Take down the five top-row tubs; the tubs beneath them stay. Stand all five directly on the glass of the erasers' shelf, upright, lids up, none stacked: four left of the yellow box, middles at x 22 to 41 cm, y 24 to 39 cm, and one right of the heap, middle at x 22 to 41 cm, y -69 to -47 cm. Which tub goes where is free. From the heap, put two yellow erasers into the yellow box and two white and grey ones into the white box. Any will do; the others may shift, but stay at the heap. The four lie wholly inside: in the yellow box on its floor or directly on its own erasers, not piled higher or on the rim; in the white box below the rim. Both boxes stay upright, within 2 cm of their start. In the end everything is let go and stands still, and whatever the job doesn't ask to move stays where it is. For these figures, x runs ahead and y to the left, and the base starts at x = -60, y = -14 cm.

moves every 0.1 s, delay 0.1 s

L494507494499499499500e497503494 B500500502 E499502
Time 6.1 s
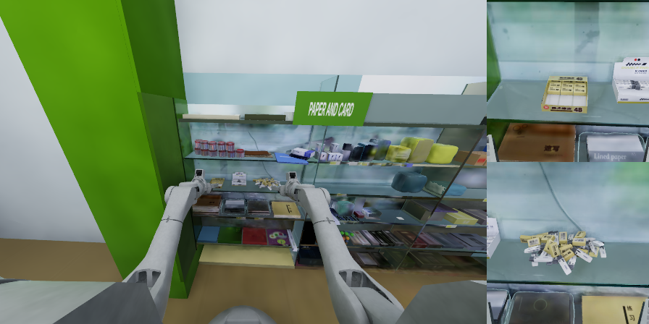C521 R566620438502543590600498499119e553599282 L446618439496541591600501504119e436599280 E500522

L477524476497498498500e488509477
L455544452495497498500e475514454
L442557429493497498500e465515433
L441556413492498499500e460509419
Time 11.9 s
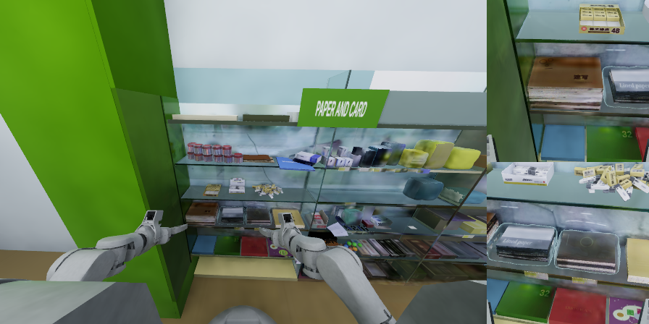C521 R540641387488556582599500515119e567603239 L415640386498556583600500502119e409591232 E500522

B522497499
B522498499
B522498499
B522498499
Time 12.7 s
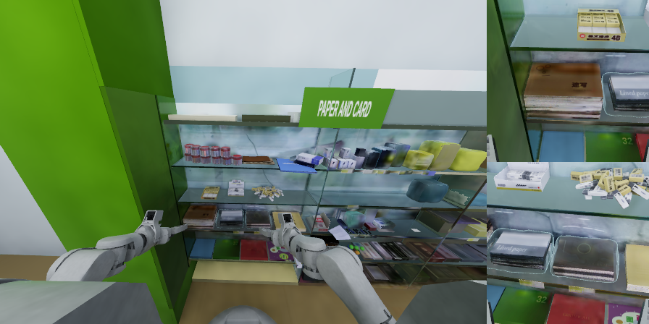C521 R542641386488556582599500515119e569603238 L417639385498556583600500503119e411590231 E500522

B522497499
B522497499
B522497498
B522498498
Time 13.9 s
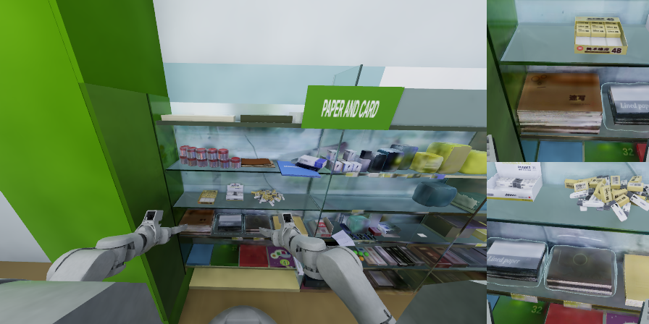C521 R540641389487556582599500516119e568603241 L414639387497556582600500503119e410591233 E500522

B523498499
B523498498
B522498498
B522497499
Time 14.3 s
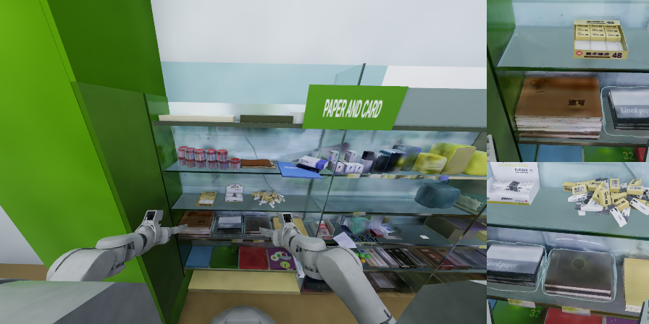C521 R544644384488556582599500515119e571606237 L419642383498556583600500502119e413593230 E500522

B522497499
B522497499
B522497499
B522498499
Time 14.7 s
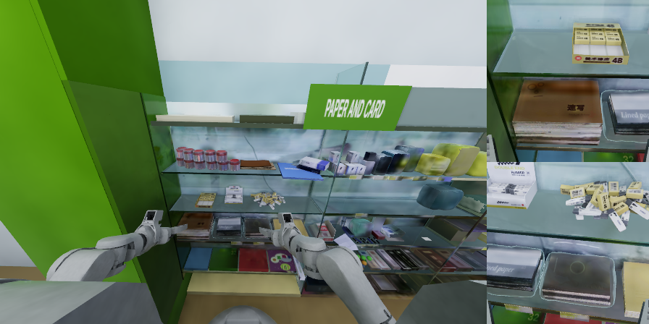C521 R540645386488556582599500515119e567607239 L415643386498556583600500502119e409594232 E500522

B522498498
B522498498
B522497498
B523497499
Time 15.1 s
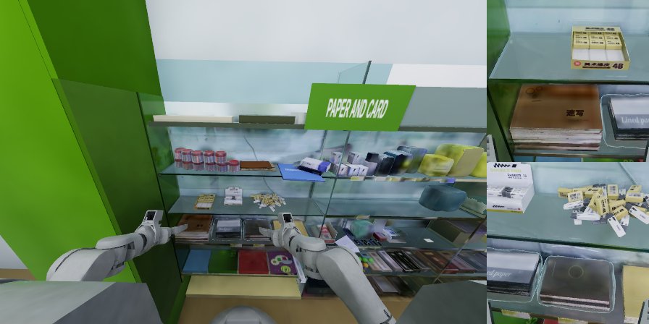C521 R541642385487556582599500515119e569604237 L416640383497556582600500503119e411591229 E500522

B523497499
B523497499
B522498499
B522498499
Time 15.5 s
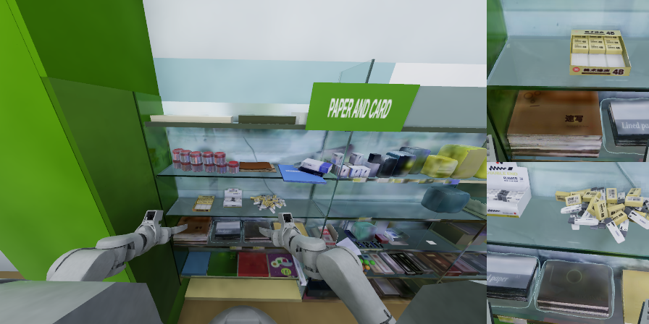C521 R545643390488556582599500515119e573605243 L420641389498556582600500503119e414592236 E500522

B522498498
B522497498
B522497498
B522497499
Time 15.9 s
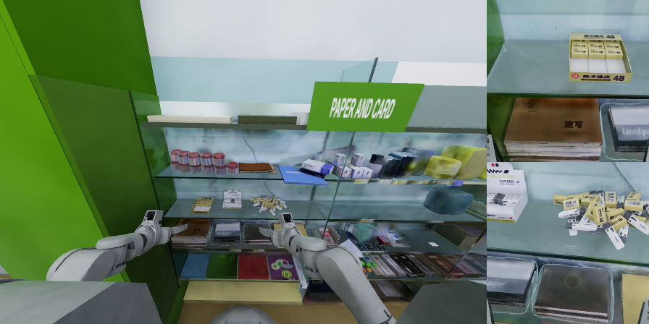C521 R541642385488556582599500514119e567604237 L416640385498556583600500502119e409592232 E500522

B522497499
B522498499
B522498499
B522498499
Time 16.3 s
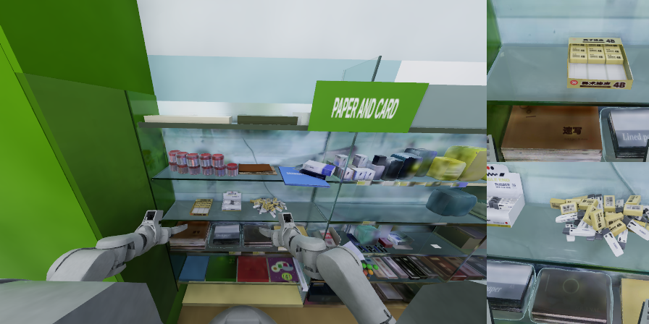C521 R538644384488556582599500515119e565606236 L413642383498556583600500502119e407594229 E500522

B523497499
B523497498
B523497498
B522497499
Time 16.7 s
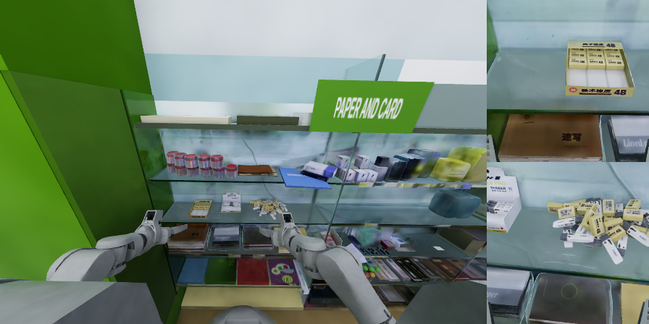C521 R537639385487556582599500515119e565601237 L412637383497556582600500503119e407589229 E500522

B522498499
B522498499
B522498498
B522497498
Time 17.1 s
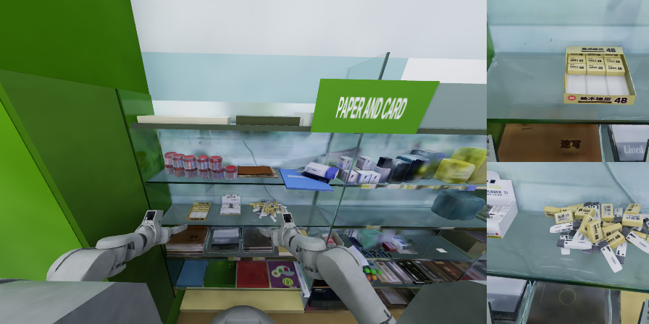C521 R541642386487556582599500515119e569604238 L416640384498556582600500503119e411591230 E500522

B522497499
B522497499
B522497499
B523498499
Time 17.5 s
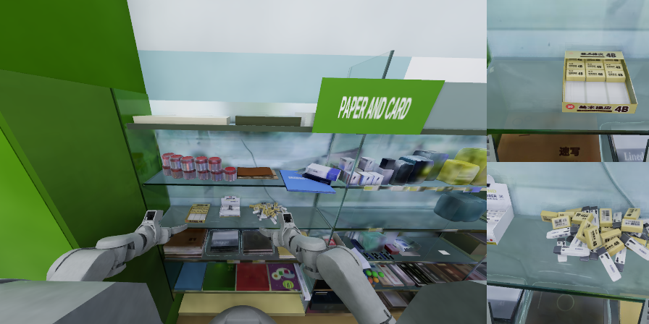C521 R539642387488556582599500515119e567604239 L414641385498556583600500503119e409592232 E500522

B523498498
B523498498
B522498498
B522497499
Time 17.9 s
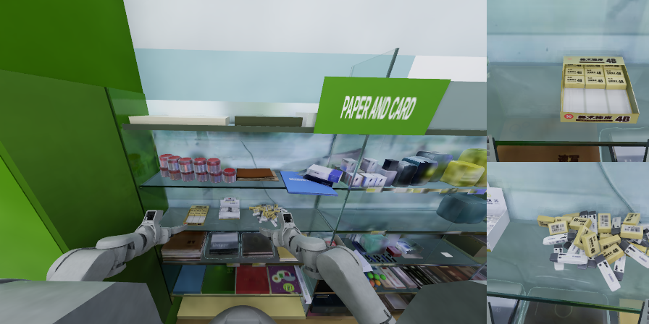C521 R537641386487556582599500515119e565603238 L412640385498556583600500503119e407591231 E500522

B517498499
B512498499
B508498499
hold
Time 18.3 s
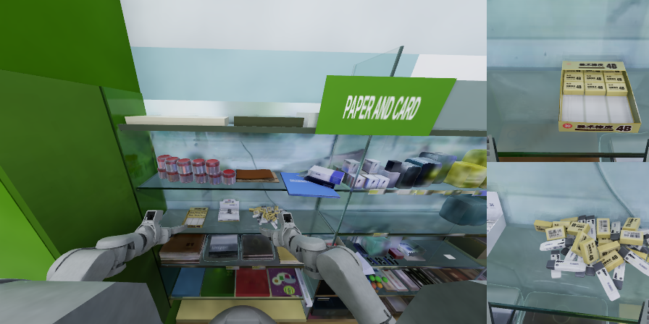C521 R541643387487556582599500516119e569605240 L416641385497556582600500504119e411592231 E500522

hold
hold
hold
hold
R493493500501499500469
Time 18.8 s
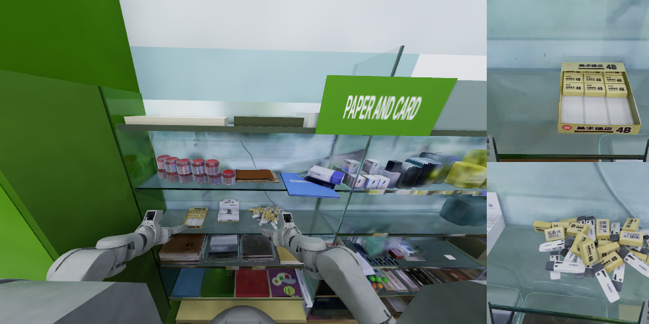C521 R542643386486556582599500516119e572605239 L417641383497556582600500504119e414592230 E500522

R485486501502498500469
R471475502504497500486
R464465506506496501505
R460459507507495501500
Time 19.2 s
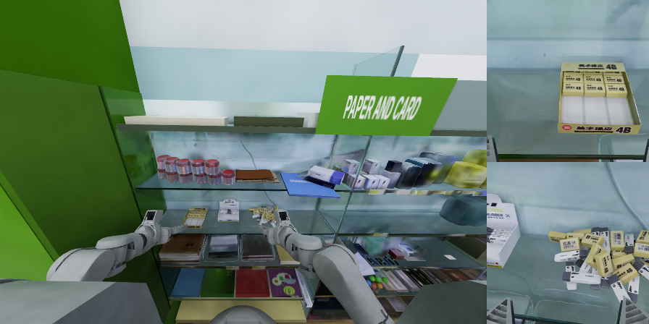C521 R534636386483553583598500520086e571605240 L417641383497556582600500504119e414592230 E500522

R460457507507495501500
R459457507508495501500
R460457508508495501500
R460456508508495501500
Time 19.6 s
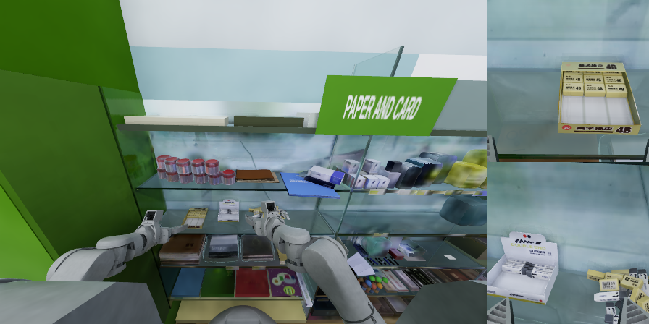C521 R515619387475544586596500528087e566605244 L417641383497556582600500504119e414592230 E500522

R459455508507495502500
R459456507507495502500
R459455508508496502500
R460456508508496502500
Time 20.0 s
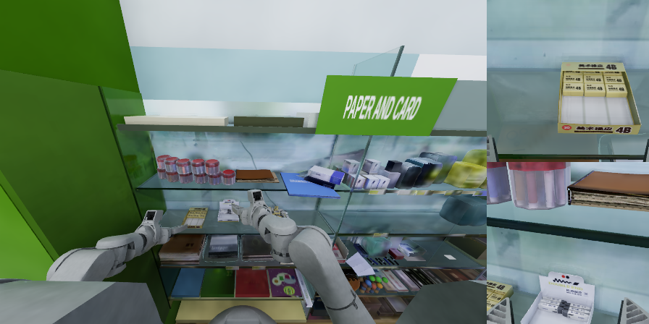C521 R499603389467535588594500535087e561605251 L417641383497556582600500504119e414592230 E500522

R459456508507495502500
R461455511506495502500
R463454513505495501500
R467452519504495501500e480488547
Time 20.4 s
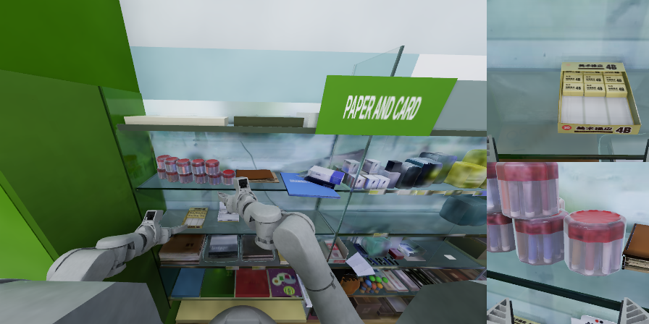C521 R483587391460528587591500542087e554603261 L417641383497556582600500504119e414592230 E500522

R470450524502494500500e479483554
R475451527501494499500
R478451528501494500500
R486469516501496500500
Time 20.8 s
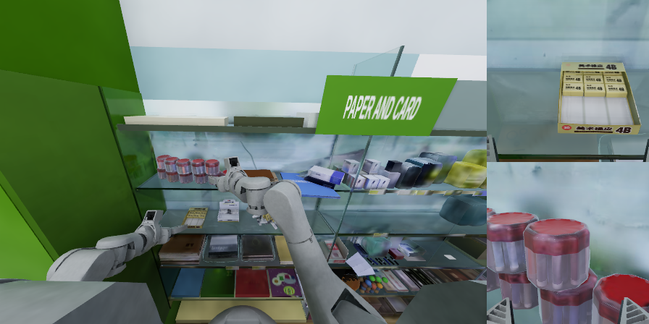C521 R474573399454527584588500548087e547598276 L417641383497556582600500504119e414592230 E500522

R494486506
R498497500
R498499500
R498498499
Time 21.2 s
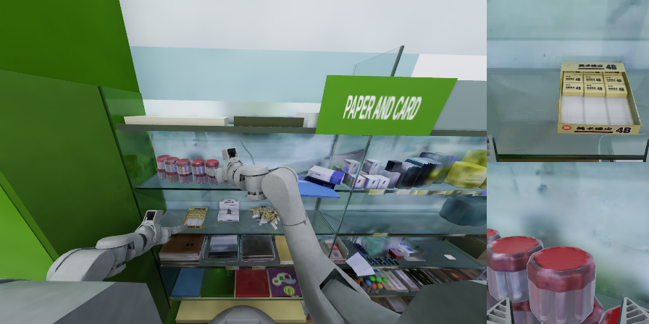C521 R472568402452527584587499550087e544594283 L417641383497556582600500504119e414592230 E500522

R498498500
hold
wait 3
R496501505499497500500
R493502511498494500500
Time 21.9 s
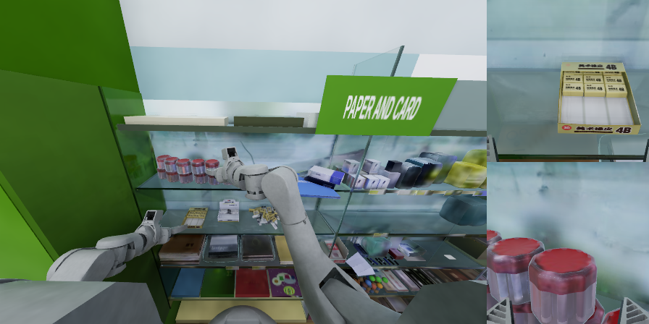C521 R471567402451527583586499551087e545594284 L417641383497556582600500504119e414592230 E500522

R493501520499492499500
R491500524499491498500e523486534
R494499523500495499500
R497497522501498499500
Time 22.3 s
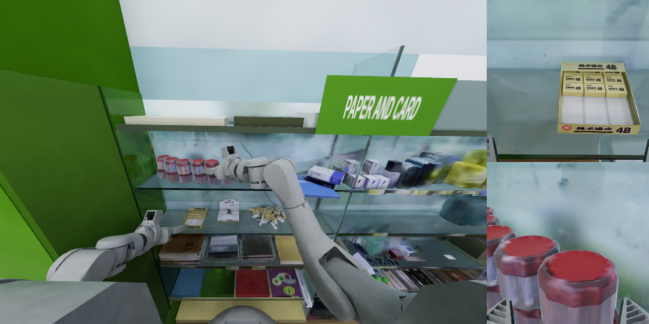C521 R465569408442530576580500561087e549590293 L417641383497556582600500504119e414592230 E500522

R494499515
R492500513
R495500507500500500495
R499498503500501500495e505498505
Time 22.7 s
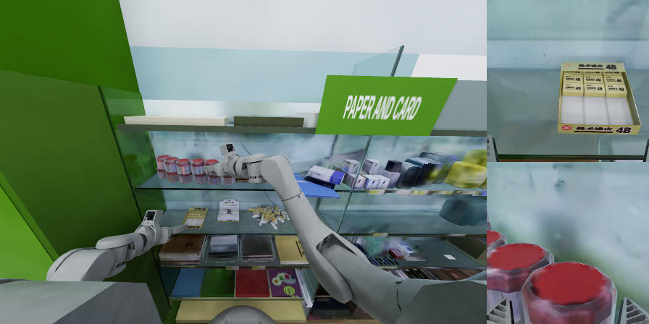C521 R463569414441530575578500562087e551587298 L417641383497556582600500504119e414592230 E500522

R501498502501501500492e506499503
R502500503501501499492
R502501502501500499492
R501500501501500499492
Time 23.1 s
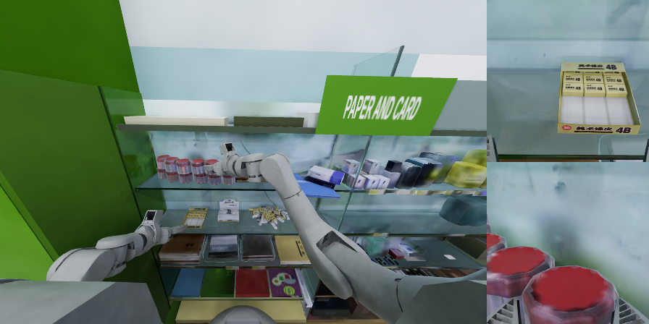C521 R463569414441530575579500562074e551587299 L417641383497556582600500504119e414592230 E500522

R501500501500500500492
R501499501500501500492
R501499501500501500495
R500500500500500500495
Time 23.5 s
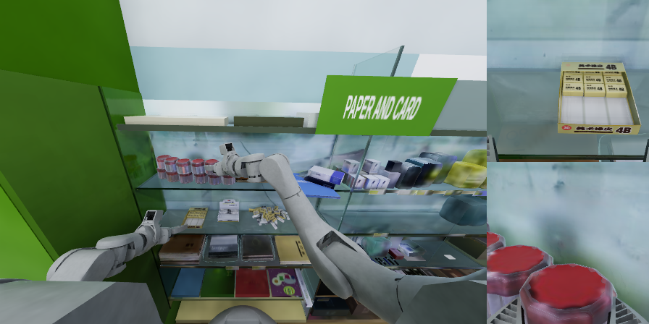C521 R463569414441530575579500562070e551586299 L417641383497556582600500504119e414592230 E500522

R501496500500500500506
R501491500
R500485500
R499481500
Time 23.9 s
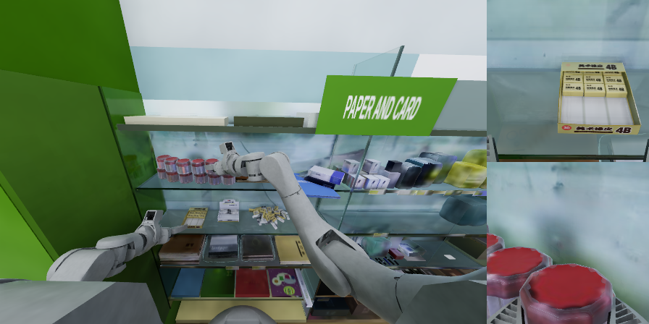C521 R463567415442530575579499561070e551586300 L417641383497556582600500504119e414592230 E500522

R498486499e502494508
R499493499e505497505
hold
hold
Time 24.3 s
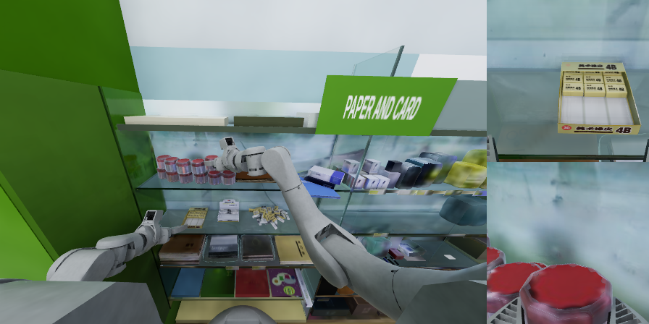C521 R463563415442530576579499561070e551584302 L417641383497556582600500504119e414592230 E500522

R498500499
R498500499
R498500499
hold
hold
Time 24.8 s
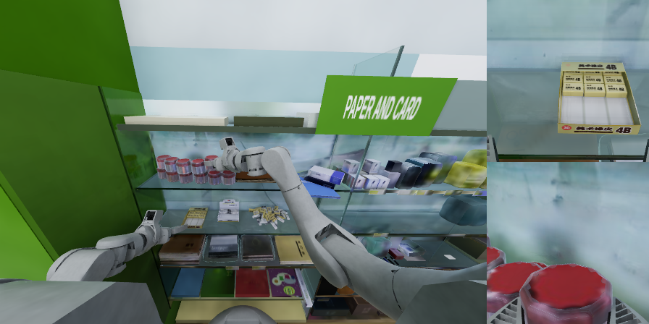C521 R463563415442530575579499561070e551584302 L417641383497556582600500504119e414592230 E500522

R505500490500501500500
R510500481501502501500
R514503473500504501500
R518506470500505501500
R517505467500504501500e506518476
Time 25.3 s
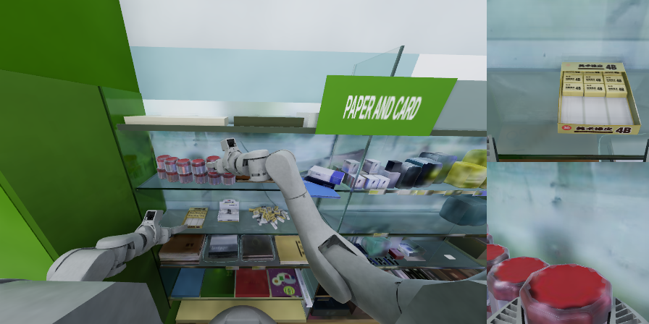C521 R467562408445528578581499558070e550588297 L417641383497556582600500504119e414592230 E500522

R519506467500504501500e510517477
R522506469501505500500
R519507467500505501500
R519509467500505501500
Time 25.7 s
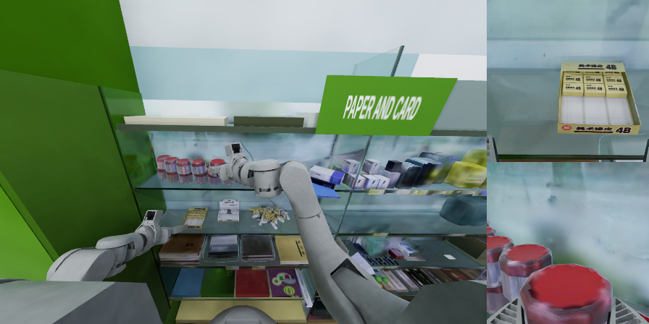C521 R475562395449526582585499553070e552594287 L417641383497556582600500504119e414592230 E500522

R519511468500504501500e509516469
R522517474500504500500e521516471
R525521479500505500500
R525527485499504500500
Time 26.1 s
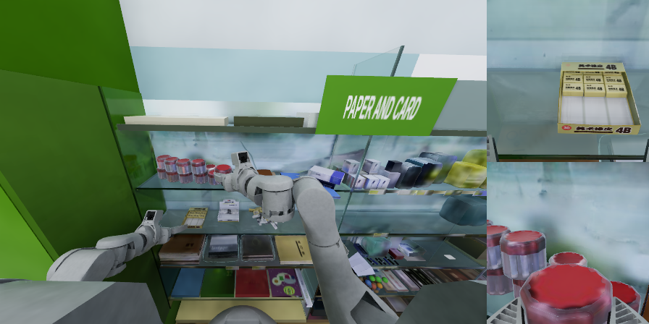C521 R483566385454524585588499548070e556600276 L417641383497556582600500504119e414592230 E500522

R527530491499504500500
R527532496500504499500
R528533498500505499500
R525534498499504499500
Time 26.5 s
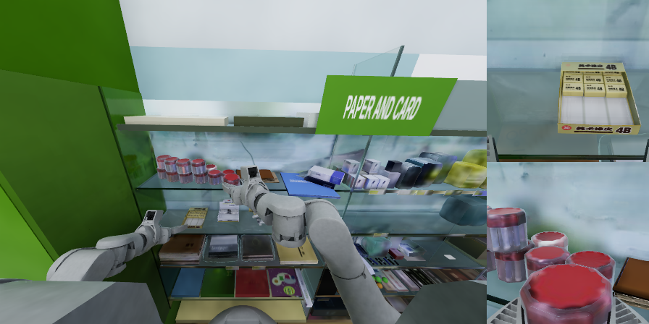C521 R493576382458524588590500543070e570604265 L417641383497556582600500504119e414592230 E500522

R524533497499503499500
R526532498499503499500
R528533500499504499500
R527533500499504499500
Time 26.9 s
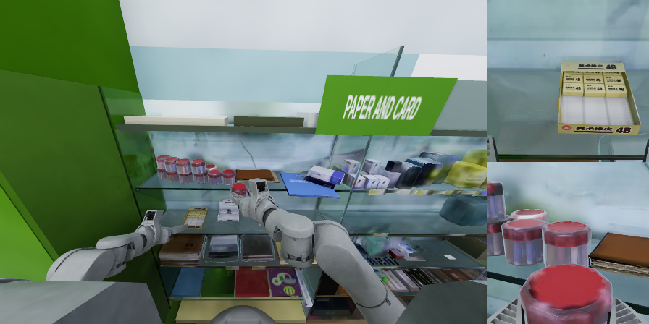C521 R501587381462525589592500539070e582604255 L417641383497556582600500504119e414592230 E500522

R527533499499504499500
R527533499499504499500
R526533499499504499500
R526532499500504499500
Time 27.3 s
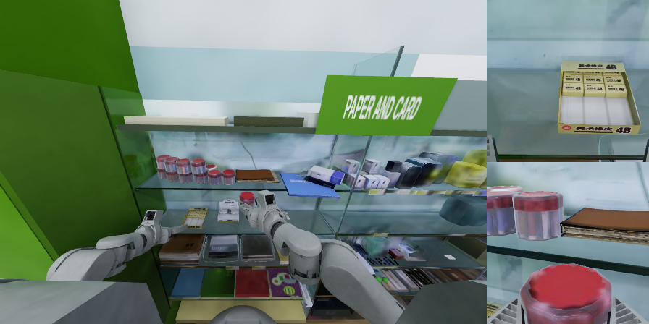C521 R510599381466525591594500535070e591601245 L417641383497556582600500504119e414592230 E500522

R527532498500503499500
R527532498499503499500
R526532498499504499500
R527530499500504499500
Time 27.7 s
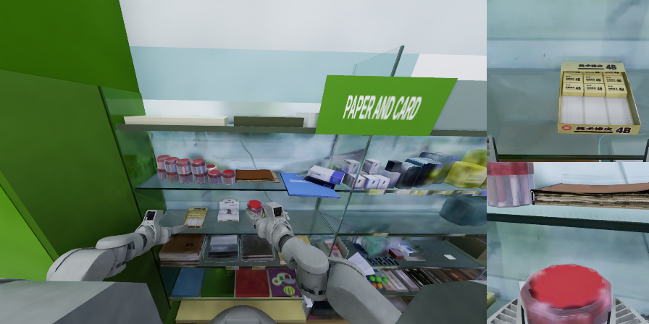C521 R520612381471526592595501530070e597598237 L417641383497556582600500504119e414592230 E500522

R528528499500503499500
R531526500499503499500
R532524501499503499500
R533521501
